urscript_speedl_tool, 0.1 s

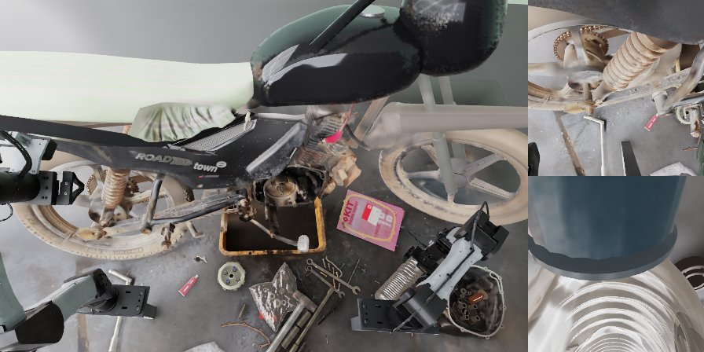R 636 1279 277, -23 95 -21, 65 -1 -76, 77. L -442 619 311, 3 88 48, 100 -1 -6, 98. Camera 1325, 2 88 48, 100 -2 0

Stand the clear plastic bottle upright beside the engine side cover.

speedl(in_tool([0.143, 0.041, -0.215, -0.42, 0.92, 0.25]), a=5) # right
rq_move(160) # right
speedl(in_tool([0.000, 0.000, 0.000, 0.00, 0.00, 0.00]), a=5) # left
rq_move(0) # left
